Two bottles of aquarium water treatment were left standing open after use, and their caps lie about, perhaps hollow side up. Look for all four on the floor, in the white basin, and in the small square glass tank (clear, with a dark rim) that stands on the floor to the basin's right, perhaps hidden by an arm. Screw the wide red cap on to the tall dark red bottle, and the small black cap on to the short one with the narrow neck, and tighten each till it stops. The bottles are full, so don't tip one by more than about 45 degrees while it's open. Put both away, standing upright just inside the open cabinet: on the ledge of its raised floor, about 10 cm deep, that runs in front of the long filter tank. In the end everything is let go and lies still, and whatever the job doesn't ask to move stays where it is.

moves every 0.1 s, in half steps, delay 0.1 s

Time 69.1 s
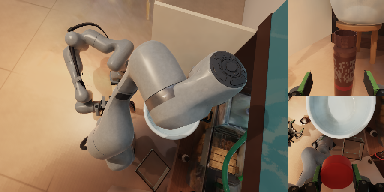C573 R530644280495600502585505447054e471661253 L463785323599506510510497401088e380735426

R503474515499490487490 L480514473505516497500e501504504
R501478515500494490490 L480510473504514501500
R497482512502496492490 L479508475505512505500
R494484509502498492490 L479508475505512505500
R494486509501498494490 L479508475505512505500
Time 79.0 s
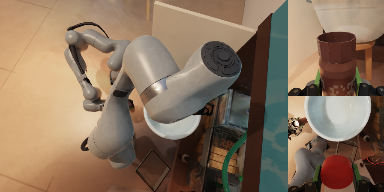C573 R531642282501600502589500454054e471661254 L480772319600502502502500400052e381733427

R487518495501494496490 L515432508502502509490
R487518495501494496490 L516430500502502507490
R489520495501492496490 L519418490502504509490
R491518496501494496490 L520440493502502509490
R491516496500494498490 L522438487502504509490
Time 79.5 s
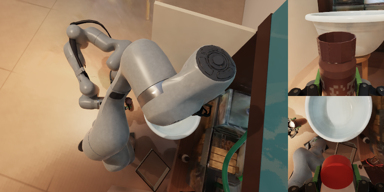C573 R530644282502600502591499458054e467660251 L479757318600505500500500400052e383729431

R491516496500494498490 L523434481502506507490
R493514496501494496490 L523424473502508507490
R492514498501494496490 L523442481501508506490
R492512498501494496490 L524438477501508506490
R490512498501494496490 L523432473499510506490
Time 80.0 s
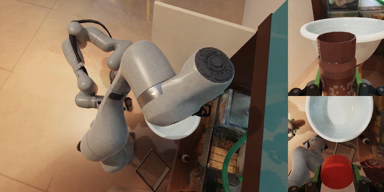C573 R530645282501600502592500461054e465660251 L480744313600508496496501400052e384726432

R490512498501494496490 L524420467499510506490
R492512498500494498490 L524436477499506504490
R492512498500494498490 L525434473499506504490
R492512498500494498490 L526430467499508504490
R492512500500492498490 L529418457499510504490
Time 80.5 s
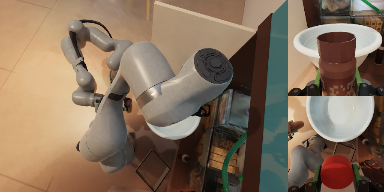C573 R530645282501600502593500464054e464660250 L480732308599511489489500401052e384723431

R490512500500494498490 L531434466499506504490
R492512500500494500490 L535432465497506503490
R496514501498494501490 L538428462497506503490
R500516502497492503490 L541418456497508505490
R501514502497494503490 L539438464497504505490
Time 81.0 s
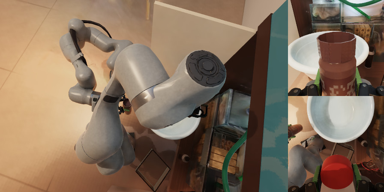C573 R528645281503600503595498467054e461661249 L481719303597512481481499402052e384720430

R502510500498494501490 L546438464497506505490
R502506499 L549436458497508505490
R500502498498494500490 L554428453499510506490
L552448463498506508490
R499500496498494500490 L563452460500506508490
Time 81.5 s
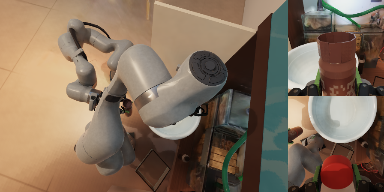C573 R528647282502600503596499471054e461661248 L483704297596511473474497404052e384718426

R499502496498494500490 L572452456500508508490
R501502496498492501490 L584446450500510510490
L578462459500506510490
L588466459500506510490
R500502498498494501490 L595466457500508508490
